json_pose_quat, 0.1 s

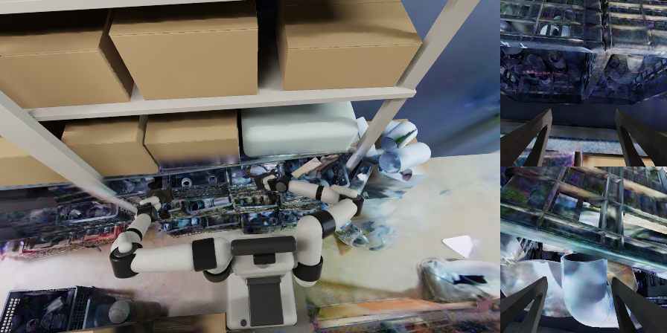R 450 -67 975, 64 1 -77, -24 95 -19, 67. L 380 431 1059, 73 2 -68, -10 99 -8, 67. Camera -139 35 2209, 47 -2 -88, -8 -100 -2
{"right": {"position": [0.450, -0.067, 0.975], "rotation": [0.338, -0.149, 0.928, -0.049], "gripper": 0.067}, "left": {"position": [0.380, 0.431, 1.059], "rotation": [0.399, -0.065, 0.915, -0.018], "gripper": 0.067}}

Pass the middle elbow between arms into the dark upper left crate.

{"right": {"position": [0.460, -0.064, 0.965], "rotation": [0.337, -0.151, 0.928, -0.045], "gripper": 0.065}, "left": {"position": [0.370, 0.386, 1.067], "rotation": [0.368, -0.082, 0.925, -0.042], "gripper": 0.068}}
